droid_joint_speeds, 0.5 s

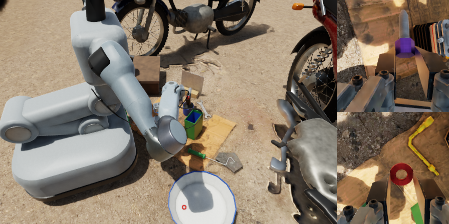R joints -28 32 -45 122 -47 24 -76, 243 -183 211, -1 2 -100, 1 100 2, 24. L joints 67 -2 55 -132 -96 -32 -17, 134 210 226, 46 -33 -83, 26 -84 48, 19. Camera -20 -871 1109, 24 66 -71, 94 -35 0

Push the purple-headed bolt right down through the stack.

[0.19, 0.35, -0.17, -0.03, 0.11, -0.24, -0.21, 1.00, -0.08, -0.03, -0.09, -0.26, -0.54, 0.02, 0.01, 1.00]
